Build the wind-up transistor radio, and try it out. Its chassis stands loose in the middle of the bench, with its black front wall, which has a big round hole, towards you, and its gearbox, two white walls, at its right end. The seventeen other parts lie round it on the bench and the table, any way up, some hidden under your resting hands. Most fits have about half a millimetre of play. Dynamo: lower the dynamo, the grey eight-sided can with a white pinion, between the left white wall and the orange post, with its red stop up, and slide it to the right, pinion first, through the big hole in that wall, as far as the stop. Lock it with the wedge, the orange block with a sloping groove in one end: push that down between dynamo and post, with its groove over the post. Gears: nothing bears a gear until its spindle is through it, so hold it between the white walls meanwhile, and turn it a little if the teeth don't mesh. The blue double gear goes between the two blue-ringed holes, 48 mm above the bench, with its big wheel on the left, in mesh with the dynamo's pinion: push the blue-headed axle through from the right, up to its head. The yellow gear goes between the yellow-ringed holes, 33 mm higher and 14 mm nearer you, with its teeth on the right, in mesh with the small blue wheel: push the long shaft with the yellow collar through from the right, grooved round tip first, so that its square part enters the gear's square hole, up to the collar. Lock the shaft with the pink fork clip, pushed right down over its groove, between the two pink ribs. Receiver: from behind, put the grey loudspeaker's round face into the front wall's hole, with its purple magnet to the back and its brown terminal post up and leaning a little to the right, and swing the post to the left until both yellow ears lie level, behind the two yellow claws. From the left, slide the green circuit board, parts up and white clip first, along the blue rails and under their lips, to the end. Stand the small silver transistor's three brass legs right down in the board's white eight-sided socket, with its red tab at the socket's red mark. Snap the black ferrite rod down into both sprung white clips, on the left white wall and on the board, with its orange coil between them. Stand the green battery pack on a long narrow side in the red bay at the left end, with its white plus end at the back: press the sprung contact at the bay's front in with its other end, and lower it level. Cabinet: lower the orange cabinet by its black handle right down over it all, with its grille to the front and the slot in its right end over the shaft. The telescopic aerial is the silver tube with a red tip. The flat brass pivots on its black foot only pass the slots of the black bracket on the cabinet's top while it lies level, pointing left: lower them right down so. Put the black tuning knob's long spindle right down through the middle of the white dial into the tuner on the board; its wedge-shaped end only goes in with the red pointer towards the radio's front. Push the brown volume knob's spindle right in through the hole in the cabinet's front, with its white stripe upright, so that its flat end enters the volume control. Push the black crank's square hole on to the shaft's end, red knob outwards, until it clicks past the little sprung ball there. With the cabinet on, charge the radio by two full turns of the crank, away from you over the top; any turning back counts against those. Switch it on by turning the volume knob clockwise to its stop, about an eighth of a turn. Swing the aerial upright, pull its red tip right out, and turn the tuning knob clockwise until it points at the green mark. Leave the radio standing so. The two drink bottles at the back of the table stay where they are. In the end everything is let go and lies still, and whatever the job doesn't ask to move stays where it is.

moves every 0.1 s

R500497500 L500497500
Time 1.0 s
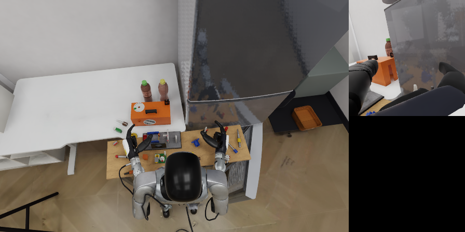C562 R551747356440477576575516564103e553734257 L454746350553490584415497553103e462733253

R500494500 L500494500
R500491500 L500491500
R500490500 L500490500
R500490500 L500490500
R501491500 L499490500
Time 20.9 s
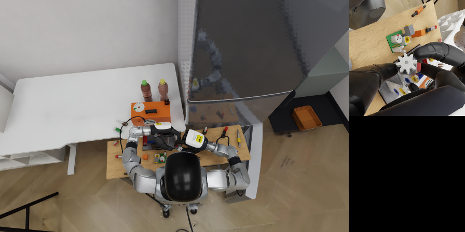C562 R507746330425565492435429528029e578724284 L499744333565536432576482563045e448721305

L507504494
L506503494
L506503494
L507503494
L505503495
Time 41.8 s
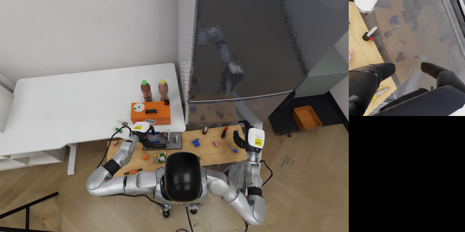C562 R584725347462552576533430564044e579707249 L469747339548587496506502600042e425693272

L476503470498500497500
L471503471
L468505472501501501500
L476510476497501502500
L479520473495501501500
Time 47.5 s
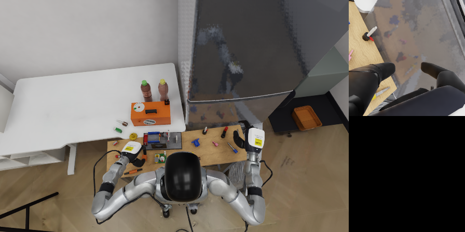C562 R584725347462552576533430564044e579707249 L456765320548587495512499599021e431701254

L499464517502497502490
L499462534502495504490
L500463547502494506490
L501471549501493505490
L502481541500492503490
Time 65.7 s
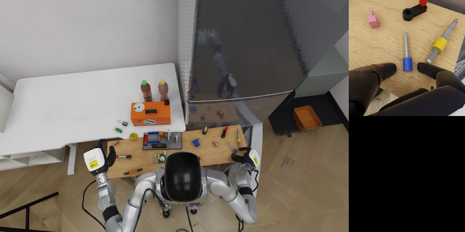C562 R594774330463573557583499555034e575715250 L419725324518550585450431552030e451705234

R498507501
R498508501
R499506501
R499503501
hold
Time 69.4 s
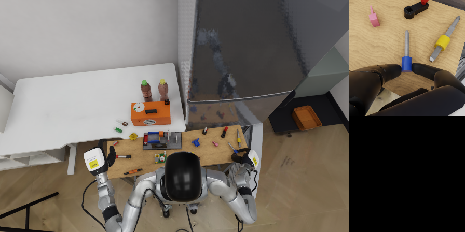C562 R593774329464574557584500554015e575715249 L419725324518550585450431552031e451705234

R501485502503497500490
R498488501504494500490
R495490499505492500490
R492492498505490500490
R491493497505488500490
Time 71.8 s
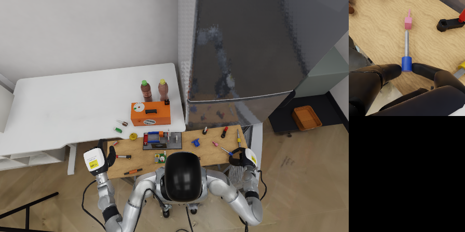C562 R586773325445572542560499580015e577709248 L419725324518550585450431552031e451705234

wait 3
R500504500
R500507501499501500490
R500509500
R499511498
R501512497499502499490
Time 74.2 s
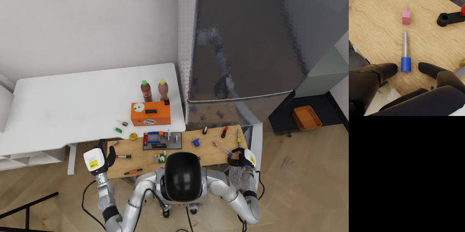C562 R586776326446573543562499579036e577712249 L419725324518550585450431552031e451705234

R502492499
R505487498
R507480497
R508476497
R504479499
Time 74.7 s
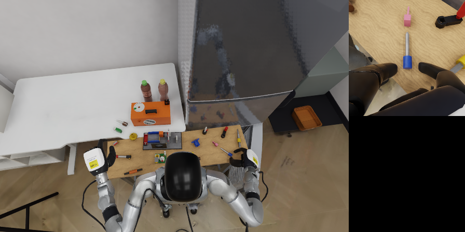C562 R588771323447573542561499579036e577708247 L419725324518550585450431552031e451705234

R500484502503501500500
R499491503
R500495502
R502497501
R503498500
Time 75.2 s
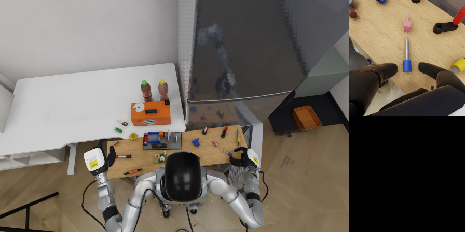C562 R587768324446572544562497579036e577707246 L419725324518550585450431552031e451705234

R503498499
R503498499
R502499500
hold
hold
hold
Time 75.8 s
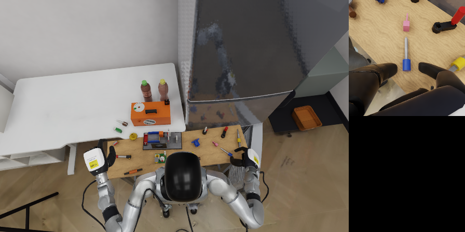C562 R587768324447572545562497578036e577707246 L419725324518550585450431552031e451705234

R498506501499501501493
R496511502499502501493
R495516500
R495516499
R497514499
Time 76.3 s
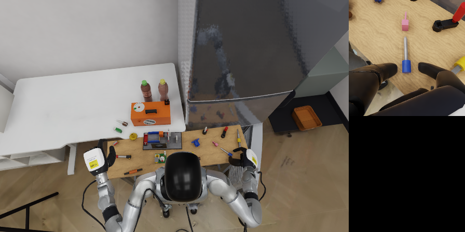C562 R586771325447571546564498577035e576709247 L419725324518550585450431552031e451705234

R497513499
R497510499
R497510499
R497510499
R498509499
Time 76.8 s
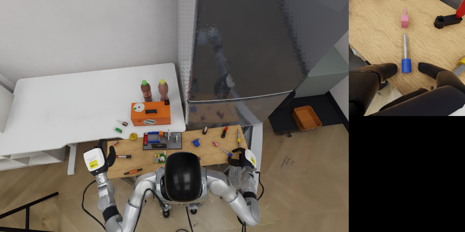C562 R586775325447572546565499576035e576711248 L419725324518550585450431552031e451705234

R498506498
R498504499
R497502499
R497502499
R497502499
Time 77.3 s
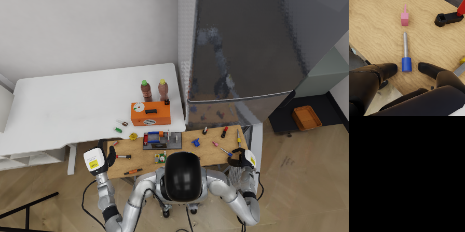C562 R586776325447572545564499576035e576712248 L419725324518550585450431552031e451705234

R497501500
R498501500
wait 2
R500501500
hold
R500501500
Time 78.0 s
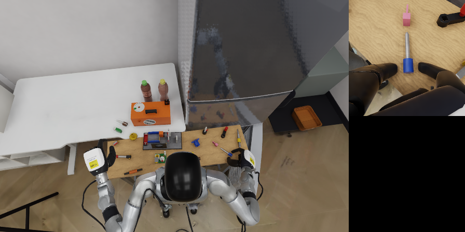C562 R585776325447572545564499577035e576712248 L419725324518550585450431552031e451705234

R501502500
R500502500
R500502500
hold
R500502500
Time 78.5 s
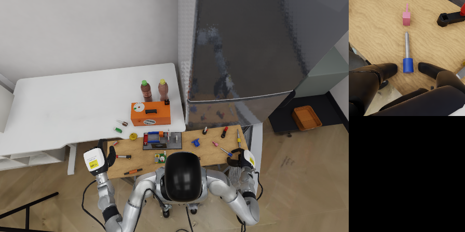C562 R585777325447572545564499577035e576712248 L419725324518550585450431552031e451705234

R500502500
R500502500
R500502499500501500500
R500500500500500500500
hold
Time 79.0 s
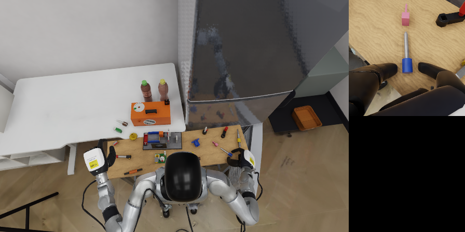C562 R585777325447572546564498577035e576713248 L419725324518550585450431552031e451705234

hold
hold
R500501499499500500491
R500501498499501500491
hold
hold
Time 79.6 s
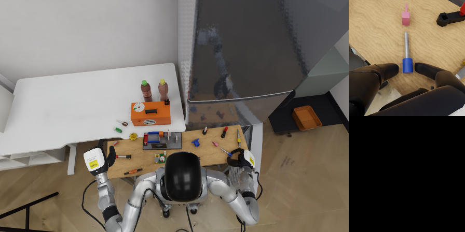C562 R585777325447572545564499577026e576712248 L419725324518550585450431552031e451705234

hold
hold
R500500500500500500476
R500499501501500500476
R500499501500500500490
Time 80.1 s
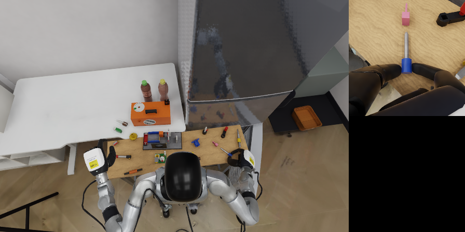C562 R585777325447572545564499577016e576713248 L419725324518550585450431552031e451705234

R500500500500500500490
R500500500500500500490
hold
hold
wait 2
R501491499 L501497500499502501515
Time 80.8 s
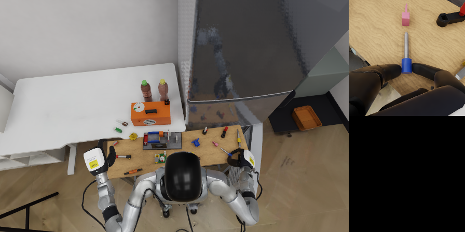C562 R585777325447572545564499577016e576712248 L419725324518550584450430552033e450705234

R503483498 L501494500499503502515
R503479501501499500490 L508490501498508505510
R502480504502498500490 L514489501497511507505
R492480514503492501490 L525493503496514509505
R484477522503487502490 L532498504497515510505
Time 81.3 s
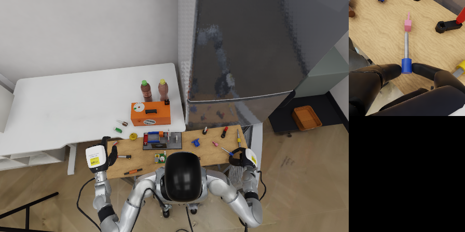C562 R585771325446572543562499579015e577708247 L423722324524555580463429560041e448701234

R484481521503488503490 L528501503497512508500
R480484524503488502490 L529503503498511507500
R477487527503488502490 L528503504498510506500
R473490530502487501490 L532505505497511506500
R477495521501490502490 L526505503498509504500
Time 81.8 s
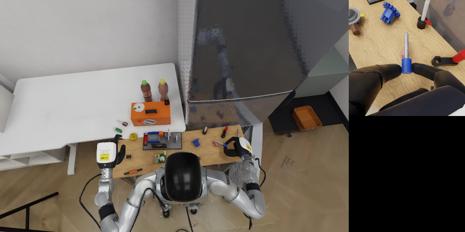C562 R576764337436569534544496590015e582709255 L436723326531562572484429568041e448701234

R477495520500489501490 L529507503498509505500
R475493523500488500490 L533509504497510506500
R473492528500486499490 L539510505497512507500
R482497517500491499490 L527508504498508504500
R484497514499490498490 L529509504497509504500
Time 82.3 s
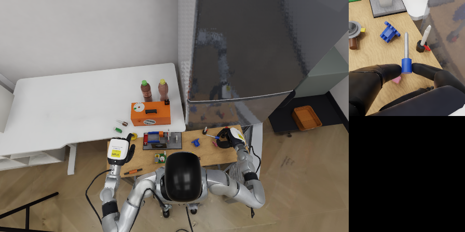C562 R565761347430568524528495596015e584712265 L448726328535567565500431572041e447702235

R483494516500489497490 L534510504497510505500
R479490523500486496490 L542512505496512506500
R486495515500491498490 L530508503498508504500
R491497510499492497490 L530509503498508504500
R492495510500491496490 L535510503498509504500
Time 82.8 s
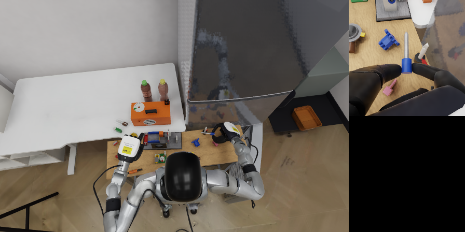C562 R558758353430570513512494599015e586712273 L461729330537573557516434574041e445704237

R489490514500488494490 L544512504497512505500
R492492511500491496490 L533509502497509504500
R497500502499496498490 L534510502497509504500
R499504497499499500490 L537510502497510505500
R499504496499499500490 L546511503497513506500
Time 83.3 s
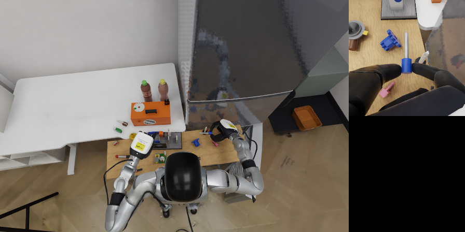C562 R556759354432573505503496600015e586712277 L473733332538578550530438573041e443709241

L535509501498510504500e499520515
R499497503 L535509500497509504500e501522518
R500496504 L539511500497511505500
R500496504 L547512501497514506500
R500495504 L534509499497510504500
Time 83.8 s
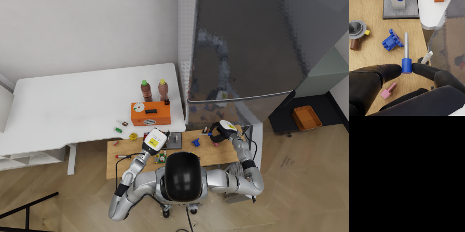C562 R556760353432573504502497600015e586712277 L488737336538583542548444567041e441720253

R500495504 L534510498497509504500
R500496504 L538511499497510505500
R501496504 L544510500498513506500
R501497503 L545515499496514507500
R501498501 L545518499495514508500e519522541
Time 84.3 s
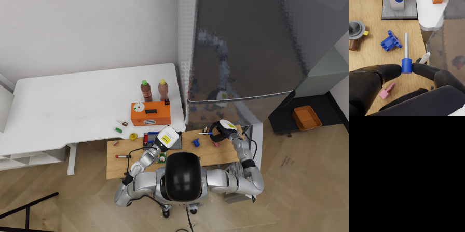C562 R556759354432573504502496600015e586712277 L502740338535587534562451561041e443728267

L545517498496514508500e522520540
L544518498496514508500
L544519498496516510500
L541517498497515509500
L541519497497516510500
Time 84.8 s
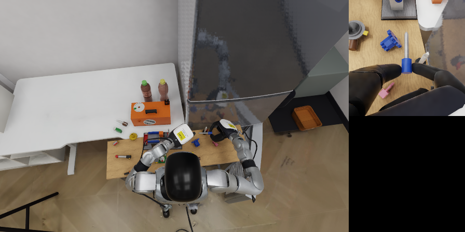C562 R556758354432573505502496600015e586712277 L518747341530592524577462550041e452733285

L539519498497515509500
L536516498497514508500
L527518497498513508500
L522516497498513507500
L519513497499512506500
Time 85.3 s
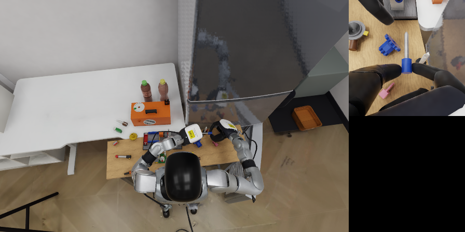C562 R556759354432573505502496600015e586712277 L527755343522597515588474539041e458732297

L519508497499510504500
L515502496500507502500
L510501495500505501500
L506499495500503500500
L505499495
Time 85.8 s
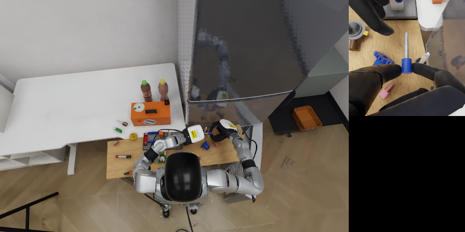C562 R556759354432573504502496600015e586712277 L529758343519598511591479536041e459731299

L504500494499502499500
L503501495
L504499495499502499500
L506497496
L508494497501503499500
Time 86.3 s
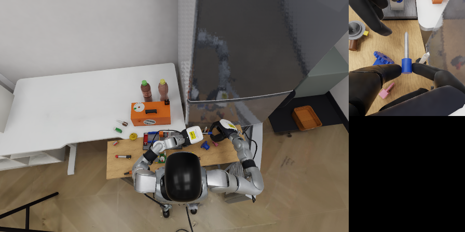C562 R556759354432573504502496600015e586712277 L527761342518598508591480537041e458731298

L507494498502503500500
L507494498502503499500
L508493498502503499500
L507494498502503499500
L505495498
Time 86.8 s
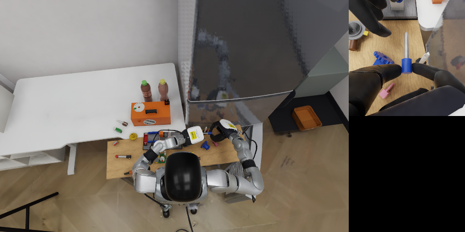C562 R556759354432573504502496600015e586712277 L529760342519598508591480536041e459731299

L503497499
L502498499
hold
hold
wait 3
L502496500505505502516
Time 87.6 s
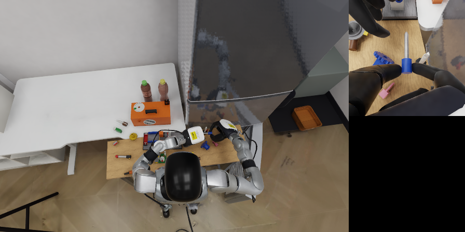C562 R556759354432573504502496600015e586712277 L529759341519598509592479534044e459731299

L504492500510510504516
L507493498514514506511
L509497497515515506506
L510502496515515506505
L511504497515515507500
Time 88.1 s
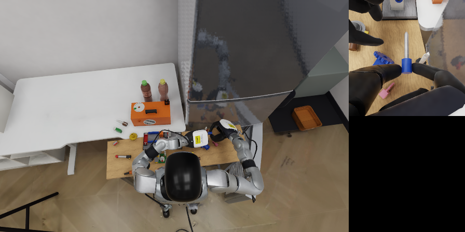C562 R556759354432573504502496600015e586712277 L533757340516595525598481509053e459728304

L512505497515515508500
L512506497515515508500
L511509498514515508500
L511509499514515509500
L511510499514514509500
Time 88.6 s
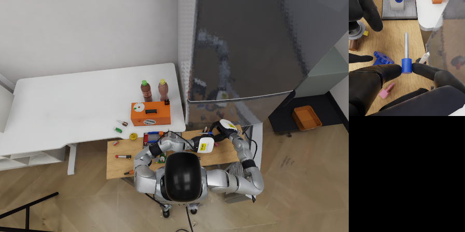C562 R556759354432573504502496600015e586712277 L540758339515590542598493481053e462725309

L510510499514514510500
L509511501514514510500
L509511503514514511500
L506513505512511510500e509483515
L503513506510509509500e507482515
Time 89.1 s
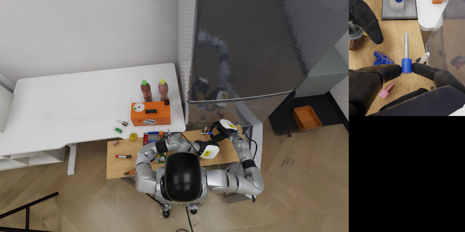C562 R556759354432573505502496600015e586712277 L545761338514582556590513459053e467720314

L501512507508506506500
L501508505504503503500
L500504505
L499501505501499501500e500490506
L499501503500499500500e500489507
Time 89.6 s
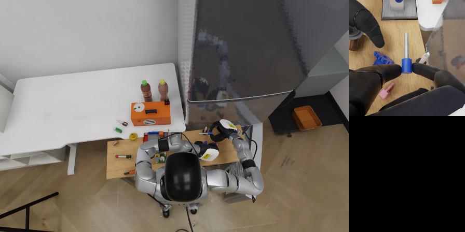C562 R556759354432573505502496600015e586712277 L545764337514580559586520453053e468717317

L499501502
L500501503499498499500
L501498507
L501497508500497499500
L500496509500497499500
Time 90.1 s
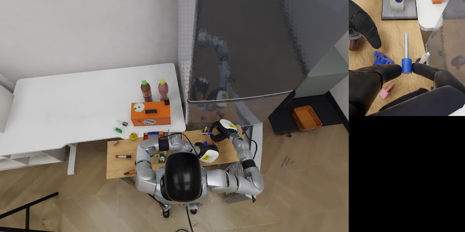C562 R556759354432573505502496600015e586712277 L545765335514581557585519451053e468715318

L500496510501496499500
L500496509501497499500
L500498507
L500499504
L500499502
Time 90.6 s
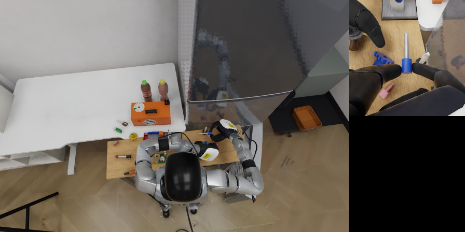C562 R556759354432573505502496600015e586712277 L545765337513581558587519454053e468715318

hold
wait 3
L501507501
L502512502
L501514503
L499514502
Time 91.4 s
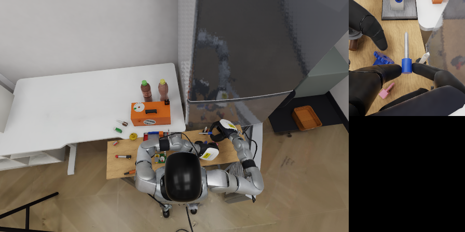C562 R556759354432573505502496600015e586712277 L545767338514581558587518454054e469715318

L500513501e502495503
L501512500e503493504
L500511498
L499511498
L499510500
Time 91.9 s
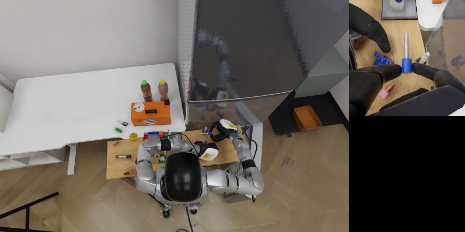C562 R556759354432573505502496600015e586712277 L546771339514580558587519454054e470714319

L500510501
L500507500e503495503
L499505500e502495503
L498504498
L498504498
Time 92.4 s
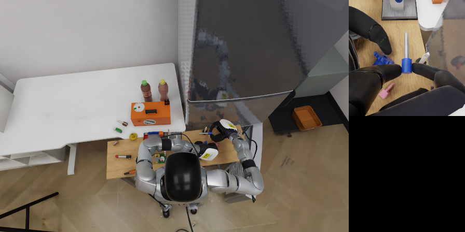C562 R556759354432573505502496600015e586712277 L546772339514580558586519453054e471713319

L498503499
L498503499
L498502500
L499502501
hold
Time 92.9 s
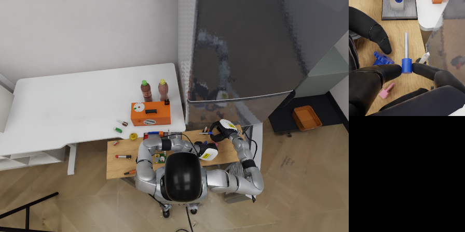C562 R556758354432573505502496600015e586712277 L545773339513580558587519454054e471713319

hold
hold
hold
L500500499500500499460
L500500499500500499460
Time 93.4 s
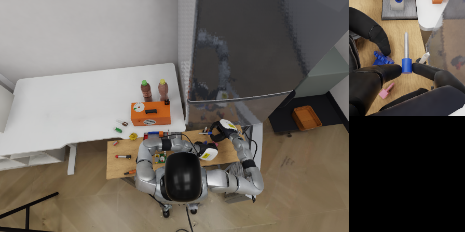C562 R556758354432573505502496600015e586712277 L545773340513581558587519454042e471713319

L501499499500501500465
L501499499500501500465
L500499499500501500465
hold
hold
